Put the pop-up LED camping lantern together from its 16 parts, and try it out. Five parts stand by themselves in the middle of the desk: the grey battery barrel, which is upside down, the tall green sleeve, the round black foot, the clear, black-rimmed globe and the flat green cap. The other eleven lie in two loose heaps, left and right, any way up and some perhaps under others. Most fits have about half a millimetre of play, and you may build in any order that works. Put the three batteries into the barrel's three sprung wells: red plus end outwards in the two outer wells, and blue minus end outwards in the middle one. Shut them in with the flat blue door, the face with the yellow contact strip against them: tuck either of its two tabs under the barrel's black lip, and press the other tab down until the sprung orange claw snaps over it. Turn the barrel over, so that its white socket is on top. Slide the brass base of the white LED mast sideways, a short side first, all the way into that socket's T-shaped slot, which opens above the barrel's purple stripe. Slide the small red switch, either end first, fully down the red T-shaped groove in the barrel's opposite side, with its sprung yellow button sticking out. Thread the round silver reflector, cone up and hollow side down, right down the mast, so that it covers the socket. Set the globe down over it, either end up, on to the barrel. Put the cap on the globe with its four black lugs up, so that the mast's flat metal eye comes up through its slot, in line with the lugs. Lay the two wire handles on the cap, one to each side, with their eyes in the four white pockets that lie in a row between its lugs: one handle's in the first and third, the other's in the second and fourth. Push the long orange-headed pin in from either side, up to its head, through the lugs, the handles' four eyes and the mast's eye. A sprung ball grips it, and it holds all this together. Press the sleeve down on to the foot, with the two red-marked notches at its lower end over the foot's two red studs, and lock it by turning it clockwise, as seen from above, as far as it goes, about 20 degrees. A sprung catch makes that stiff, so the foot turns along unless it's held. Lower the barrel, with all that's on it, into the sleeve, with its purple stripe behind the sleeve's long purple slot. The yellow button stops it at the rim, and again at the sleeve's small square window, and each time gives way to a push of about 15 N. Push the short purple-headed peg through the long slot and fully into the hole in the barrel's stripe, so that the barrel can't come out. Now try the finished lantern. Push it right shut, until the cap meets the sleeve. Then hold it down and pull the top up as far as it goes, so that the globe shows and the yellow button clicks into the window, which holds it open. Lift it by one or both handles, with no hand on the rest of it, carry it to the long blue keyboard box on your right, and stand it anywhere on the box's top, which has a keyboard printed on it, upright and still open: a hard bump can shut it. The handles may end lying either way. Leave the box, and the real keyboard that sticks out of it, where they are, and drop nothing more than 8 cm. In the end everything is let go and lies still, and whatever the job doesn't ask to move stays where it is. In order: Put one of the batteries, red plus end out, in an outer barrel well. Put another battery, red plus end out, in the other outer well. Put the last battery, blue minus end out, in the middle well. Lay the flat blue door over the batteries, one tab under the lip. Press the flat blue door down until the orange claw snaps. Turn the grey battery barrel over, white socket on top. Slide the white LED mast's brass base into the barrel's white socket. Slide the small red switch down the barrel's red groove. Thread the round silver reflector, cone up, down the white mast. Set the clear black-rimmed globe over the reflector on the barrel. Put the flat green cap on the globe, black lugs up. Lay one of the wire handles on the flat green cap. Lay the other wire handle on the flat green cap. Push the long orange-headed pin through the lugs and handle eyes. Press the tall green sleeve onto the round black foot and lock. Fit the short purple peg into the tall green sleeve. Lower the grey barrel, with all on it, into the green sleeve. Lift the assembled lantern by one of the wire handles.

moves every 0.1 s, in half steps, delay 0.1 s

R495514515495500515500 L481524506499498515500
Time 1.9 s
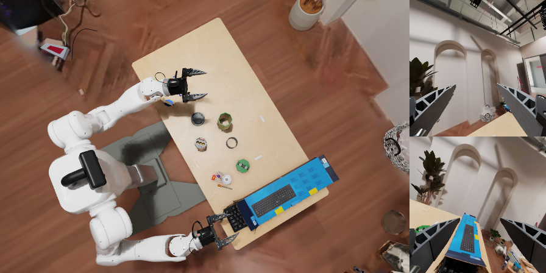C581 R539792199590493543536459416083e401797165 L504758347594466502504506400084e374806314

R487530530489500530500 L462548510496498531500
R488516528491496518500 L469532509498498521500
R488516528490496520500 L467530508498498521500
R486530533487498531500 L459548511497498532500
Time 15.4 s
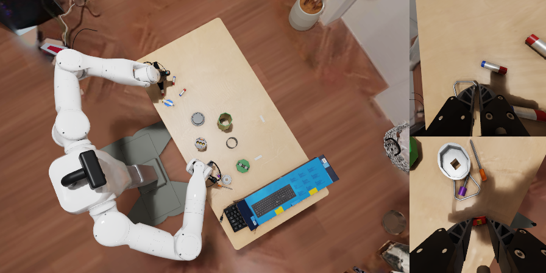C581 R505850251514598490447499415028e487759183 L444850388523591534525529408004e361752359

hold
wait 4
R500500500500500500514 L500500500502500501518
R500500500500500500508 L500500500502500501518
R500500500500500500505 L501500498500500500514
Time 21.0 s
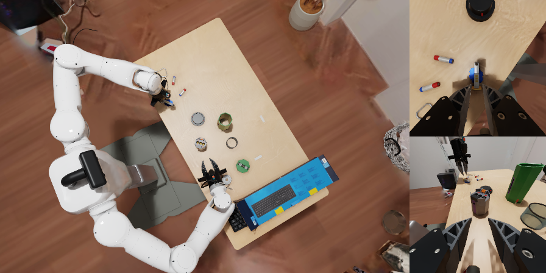C581 R505836270468551580593500538036e482757170 L445840351516598493459500409020e364744361

hold
R504498497
hold
hold
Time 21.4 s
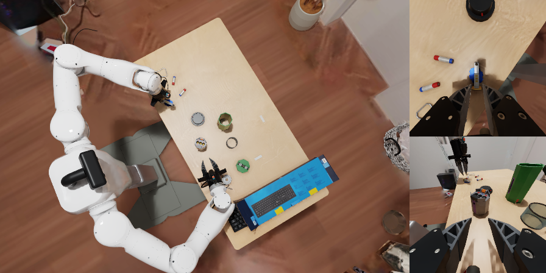C581 R505836270468551580593500537036e482757170 L445840351516598493459500409020e364744361

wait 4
L501516498497498501508
L504528497497498501508
L498530499499498502505
L496524498
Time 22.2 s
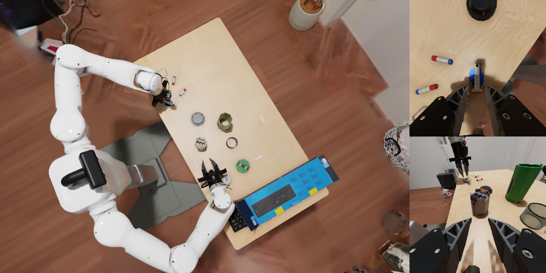C581 R505836270468551580593500537036e482757170 L446843351516598493460500408027e365745361

L496522498
L497520496497500501500
L499516497
L498514499
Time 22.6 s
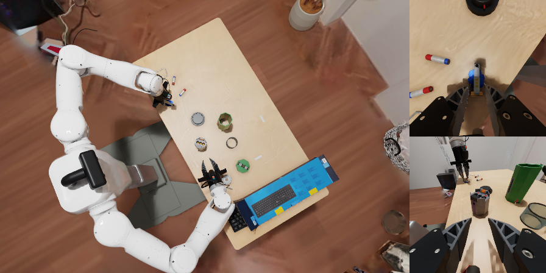C581 R505836270468551580593500537036e482757170 L447846351516598492460499408028e367746361

L498516499
L496518498e513496502
L496514498e513494502
L499504502
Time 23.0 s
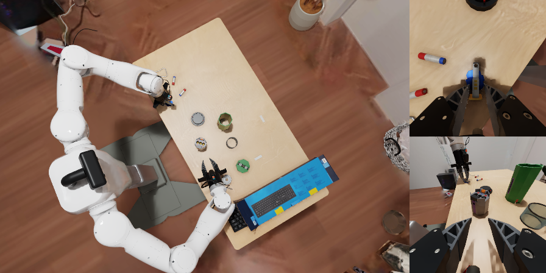C581 R505836270468551580593500537036e482757170 L446850350516598491460498408028e368747361

hold
hold
hold
L500500500500500500472
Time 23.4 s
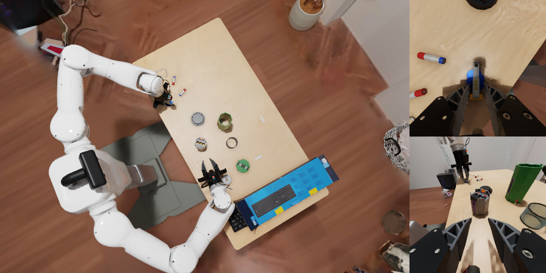C581 R505836270468551580593500537036e482757170 L446850350516598491460498408028e369746361

L500500500500500500472
L500500500500500500484
L500500500500500500489
L500500500500500500489
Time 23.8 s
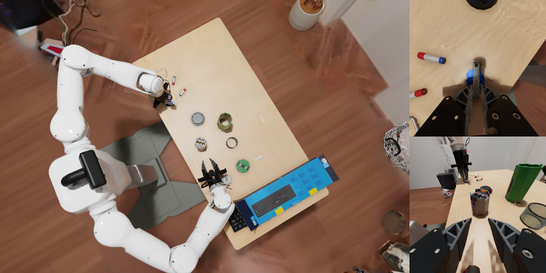C581 R505836270468551580593500537036e482757170 L446850350516598491460498408013e369746361

L500500500500500500489
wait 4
L503474499500498500490
L504446497
L528454489501484503490
L549478482503472504490
L557498471502470505490
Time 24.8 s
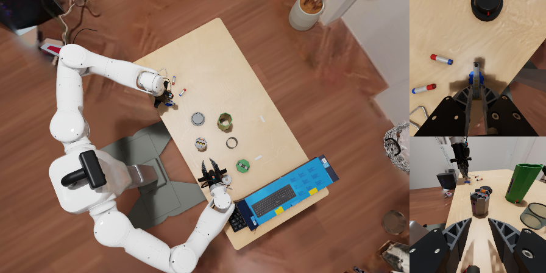C581 R505836270468551580593500537036e482757170 L449843349515599494469498405013e370745361

L555504471502468505490
L555504474504470506490
L552502477504472506490
L533502483501484503490
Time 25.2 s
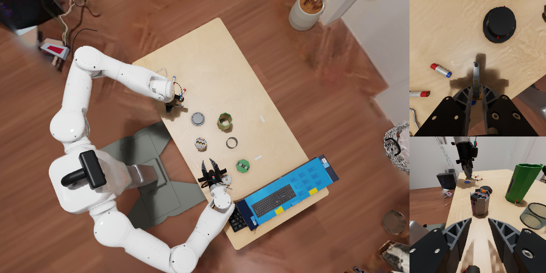C581 R505836270468551580593500537036e482757170 L460844344511599498492499400013e383747361

L527506487501486503490e545482496
L523514489501484503490e550476494
L527508496504488502490
L517506497501492503490
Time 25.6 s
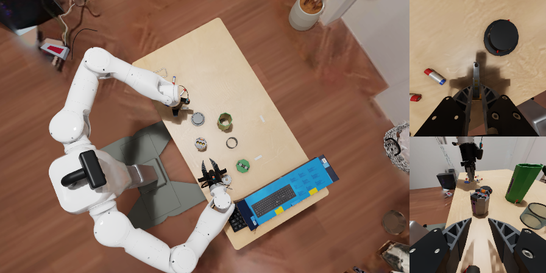C581 R505836270468551580593500537036e482757170 L466845341509600500504499400013e392746360

L508510497
L503514499e518488496
L498518499e517484497
L498514504
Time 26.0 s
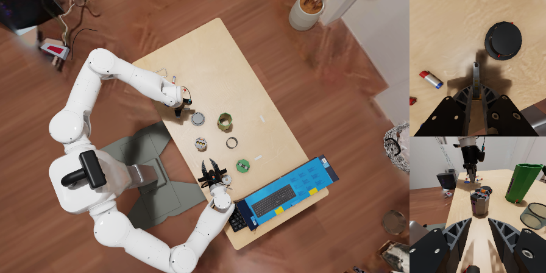C581 R505836270468551580593500537036e482757170 L467848340508600499506499400013e396745359

L501514503
L500514500
L498510499
L498504499e508490497
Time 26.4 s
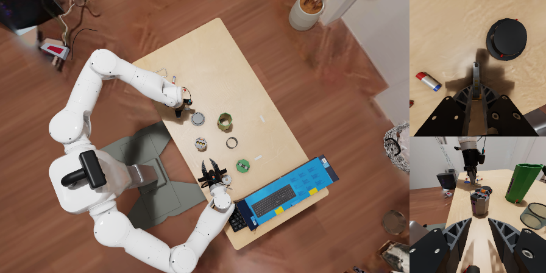C581 R505836270468551580593500537036e482757170 L468850340509600500506499400013e398745358

Le507488499
hold
hold
hold
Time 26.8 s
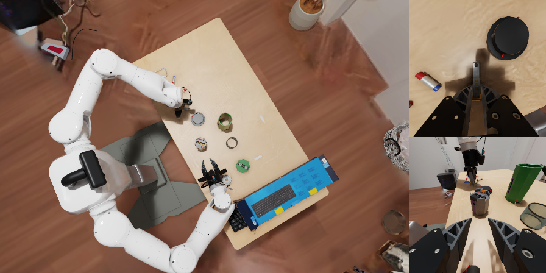C581 R505836270468551580593500537036e482757170 L467850341508600500506500400013e398744358

hold
L498500499500500500518
L498500499500500500518
L500500500500498500515
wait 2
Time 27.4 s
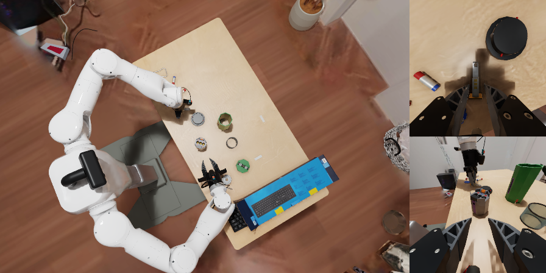C581 R505836270468551580593500537036e482757170 L467850340508600500506499400029e398743358

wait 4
L499470502502502501500
L497440501502504501500
L494444508504518502500e494452504
L486468515506532505500e500456500
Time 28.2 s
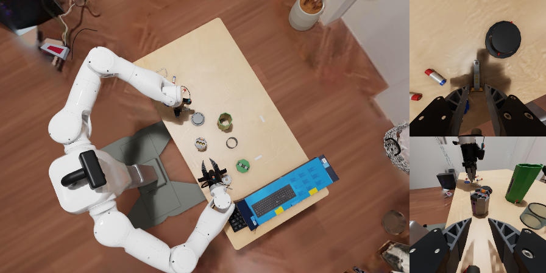C581 R505836270468551580593500537036e482757170 L467844341507600501503500400029e397740359

L473486522509538509500
L476490517508538511500
L474494516508536511500e509470496
L476494517506536510500e515460492
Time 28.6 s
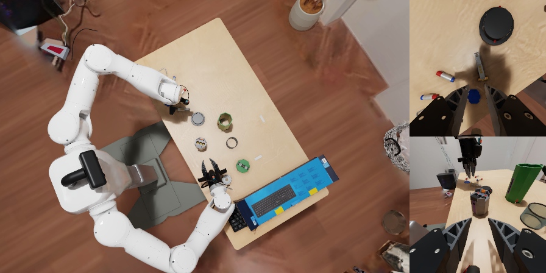C581 R505836270468551580593500537036e482757170 L462841344502600505477505403029e397734359

L474492521508536511500
L476492521509536509500
L476494517509538509500
L474494516508538511500e526446479
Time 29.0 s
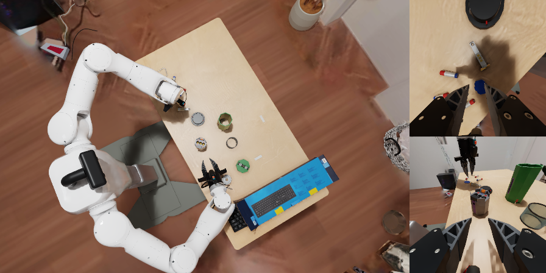C581 R505836270468551580593500537036e482757170 L458840348497599510455508411029e399728358

L474494516508536511500e533440474
L474490525511536510500
L473492522508538511500
L473494518508538511500
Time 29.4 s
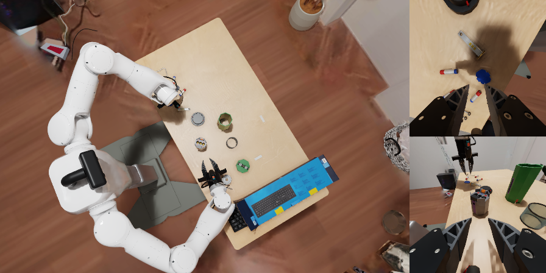C581 R505836270468551580593500537036e482757170 L453839352494599516433508426029e403719354

L475494519508536511500
L473494518508536511500e519466476
L472494520508536511500e518466478
L472492520510538512500
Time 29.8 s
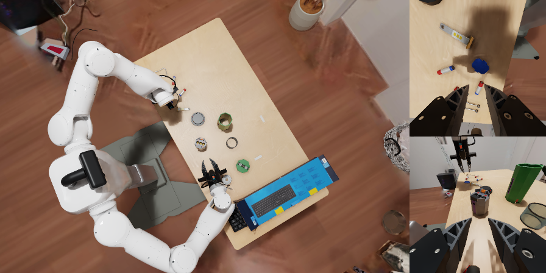C581 R505836270468551580593500537036e482757170 L447838356493597524413506450029e406712350

L473494518508538511500
L474494516508534511500
L481496511505520507500
L490506506503510504500
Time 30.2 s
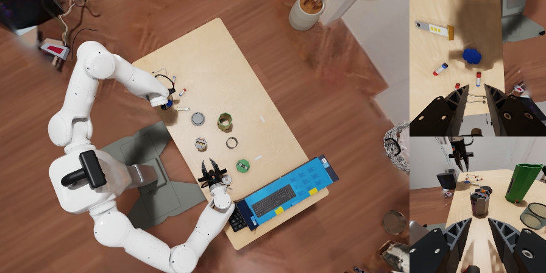C581 R505836270468551580593500537036e482757170 L443837359493595531404502473029e408708347

L496512504501508503500
L494516504501506503500
L493516505501506503500
L493516505501506503500
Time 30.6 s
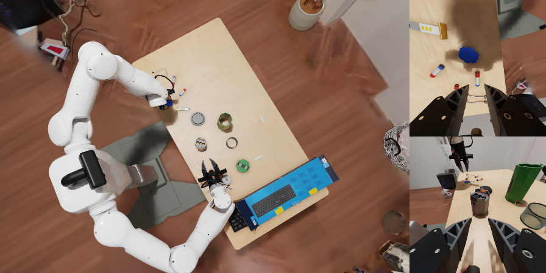C581 R505836270468551580593500537036e482757170 L442839360493594532402501478029e409708346

L496516504502506501500
L496512503
L496506500
hold
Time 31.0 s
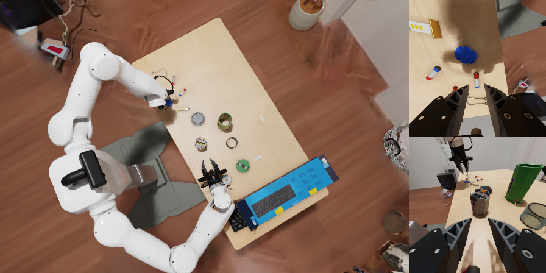C581 R505836270468551580593500537036e482757170 L441841361494594533402501481029e410710346

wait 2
L499518502499498502500
L498530504499496502500
L499528502
L500522500500496500500
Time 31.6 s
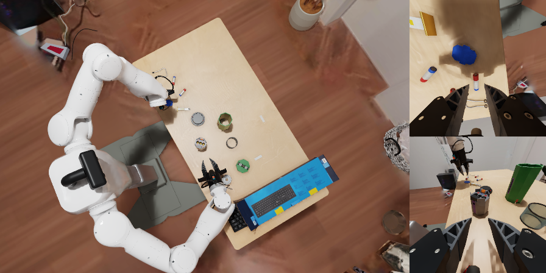C581 R505836270468551580593500537036e482757170 L441844362493594533402500479029e412712347

L502520501
L501518498
L501514498
L501512498
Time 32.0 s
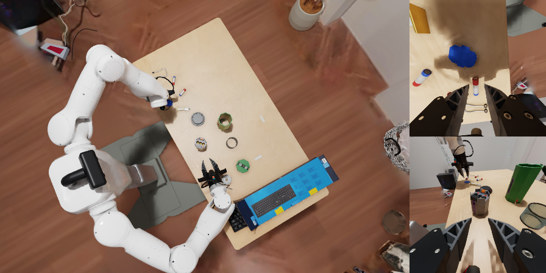C581 R505836270468551580593500537036e482757170 L441848362492594533402500478029e413716348

L502514501
L500514500
L500512500
L501506498
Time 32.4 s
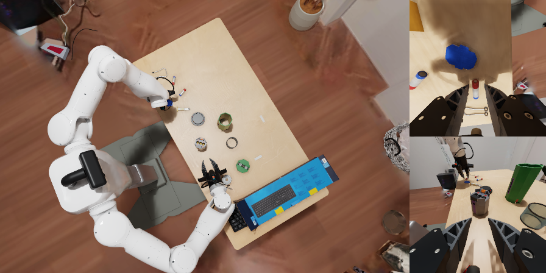C581 R505836270468551580593500537036e482757170 L440851363492594533403500478029e414718348

hold
hold
hold
hold
L501500498500500500471
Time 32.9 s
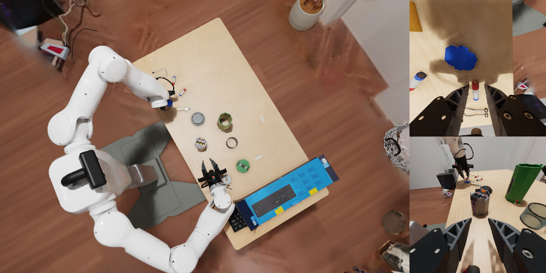C581 R505836270468551580593500537036e482757170 L441851363492594533403500478029e414718348

L500500500500500500471
L500500500500500500483
L500500500500498500488
L500500500500498500488
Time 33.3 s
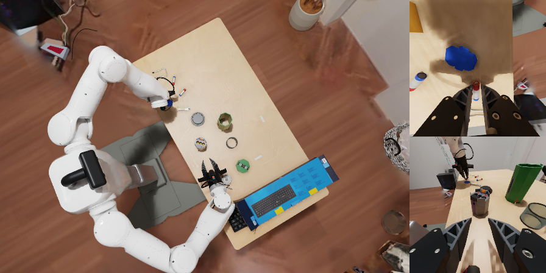C581 R505836270468551580593500537036e482757170 L441851363492594533402500478013e414718348

L500500500500500500488
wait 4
L500470500
L501438498
L520428483484498492490
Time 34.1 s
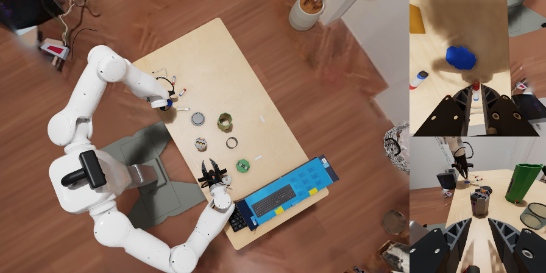C581 R505836270468551580593500537036e482757170 L440848362492594533403499477013e412716348

L534436468470496487490
L538442468467492486490
L538448463465492485490
L546450458464492482490
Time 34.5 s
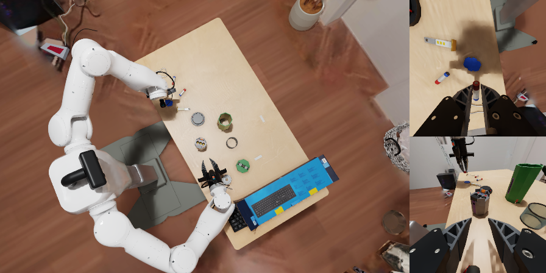C581 R505836270468551580593500537036e482757170 L445836355498599512403501475013e403707349

L548450453466492483490
L551458452470494485490
L549464451471496486490e474516516
L542472456476496490490e479518514
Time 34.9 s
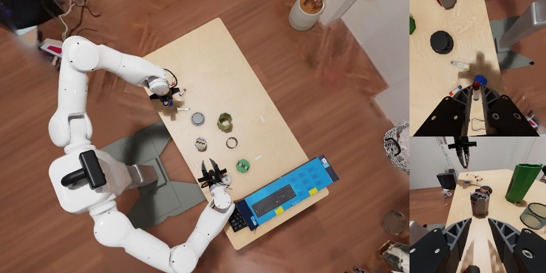C581 R505836270468551580593500537036e482757170 L454827345508599489405504470013e395706352

L541476454478496491490
L546478449478496491490
L547478445478496491490
L530486466486498493490
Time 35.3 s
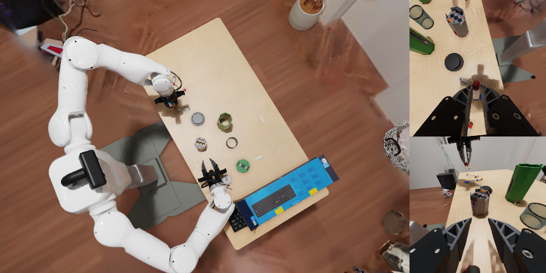C581 R505836270468551580593500537036e482757170 L463822335515595473406505466013e393709354

L531488464487498494490
L539486453483496494490
L548482444479496492490
L532490462487498496490e508520506
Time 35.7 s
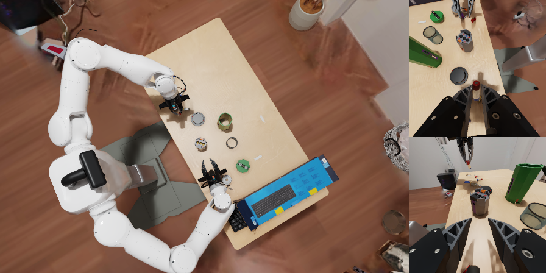C581 R505836270468551580593500537036e482757170 L470819326520590462407505464013e396712354

L534492463487498494490e510524507
L542488452479498492490
L549486442478496491490
L532494462487498496490
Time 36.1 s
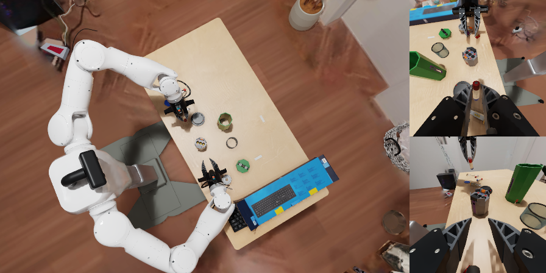C581 R505836270468551580593500537036e482757170 L478817317525584452408505461013e398716355

L531496460483498494490
L540494451476496490490
L540496451476496490490
L540500451473496491490e518550504
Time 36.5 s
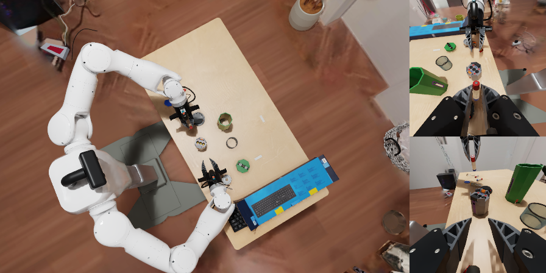C581 R505836270468551580593500537036e482757170 L486816308531575441409505459013e402721355

L545504446468494488490e521562504
L527506464477496493490
L523512471479496494490
L535508462469496487490
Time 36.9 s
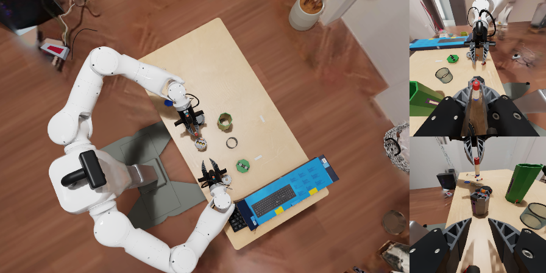C581 R505836270468551580593500537036e482757170 L493816299537561430410503456013e406730355

L532518458466494487490
L527522464470494492490
L522514473477496493490
L511520483487498496490
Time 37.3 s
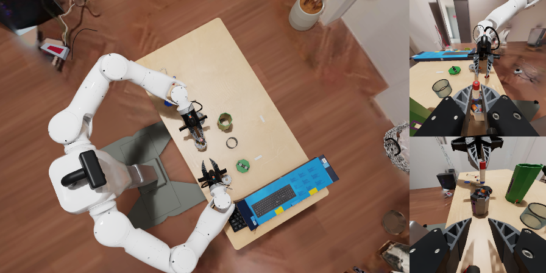C581 R505836270468551580593500537036e482757170 L499818292544541420412501452013e410740354

L506524492494498499490
L504522496
L504514496496500498490
L504512496e502524496
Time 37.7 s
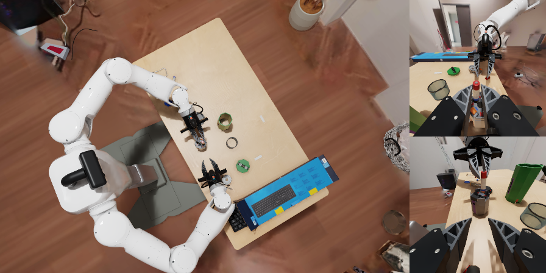C581 R505836270468551580593500537036e482757170 L500822290545537419413500451013e412746352

L504514496496500498490
L504514496
L502514496
L502506496
